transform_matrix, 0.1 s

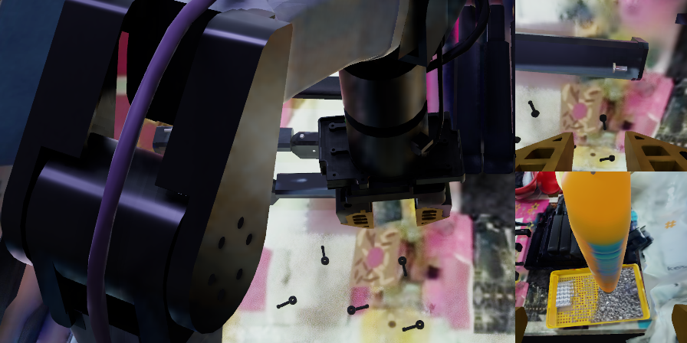R 191 -218 311, 83 0 -56, 0 -100 -1, 93. L 301 62 52, -3 2 -100, 10 -99 -2, 29. Camera -109 2 714, 55 22 -81, 12 -98 -18
right matrix: 0.563 -0.003 0.826 0.191 -0.012 -1.000 0.005 -0.218 0.826 -0.012 -0.563 0.311; gripper: 0.093
left matrix: 0.994 0.101 -0.032 0.301 0.101 -0.995 0.017 0.062 -0.030 -0.020 -0.999 0.052; gripper: 0.029

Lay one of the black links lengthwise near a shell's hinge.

right matrix: 0.563 -0.003 0.827 0.191 -0.012 -1.000 0.005 -0.218 0.827 -0.013 -0.562 0.311
left matrix: 0.983 0.180 0.024 0.294 0.180 -0.983 -0.016 0.056 0.020 0.020 -1.000 0.049; gripper: 0.030
